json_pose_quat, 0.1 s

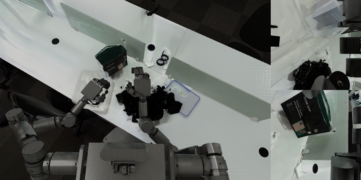R 498 -17 369, 58 44 -68, -80 46 -38, 55, tips -60 -59 141, -73 -122 139, -49 -141 138, -6 -90 63. L 452 178 249, 7 -36 -93, 97 -20 15, 23, tips -56 91 120, -60 124 119, -31 134 120, -11 105 32. Camera 46 -25 1348, 35 -1 -94, 2 -100 1
{"right": {"position": [0.498, -0.017, 0.369], "rotation": [0.398, -0.518, 0.757, 0.020], "gripper": 0.055, "thumb": [-0.060, -0.059, 0.141], "index": [-0.073, -0.122, 0.139], "middle": [-0.049, -0.141, 0.138], "ring": [-0.006, -0.090, 0.063]}, "left": {"position": [0.452, 0.178, 0.249], "rotation": [0.166, 0.769, 0.611, -0.086], "gripper": 0.023, "thumb": [-0.056, 0.091, 0.120], "index": [-0.060, 0.124, 0.119], "middle": [-0.031, 0.134, 0.120], "ring": [-0.011, 0.105, 0.032]}}

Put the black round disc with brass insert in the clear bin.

{"right": {"rotation": [0.398, -0.517, 0.757, 0.021], "gripper": 0.057, "thumb": [-0.059, -0.060, 0.140]}, "left": {"position": [0.460, 0.189, 0.250], "rotation": [0.163, 0.761, 0.622, -0.088], "gripper": 0.022, "index": [-0.060, 0.125, 0.120]}}
